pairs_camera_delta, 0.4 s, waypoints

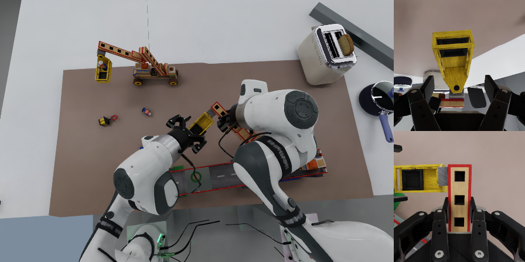R 100 -53 654, -26 -4 97, 72 -68 16, 32. L 0 -20 665, 47 -40 78, -71 -70 7, 74. Camera 934, 1 -23 -97

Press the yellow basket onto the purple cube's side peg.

R: position x=-14 y=+19 z=+3 rotation rx=-3.0 ry=+1.6 rz=-5.3 grip=-32 | L: position x=-56 y=-7 z=-26 rotation rx=-4.6 ry=-6.0 rz=+3.0 grip=-10
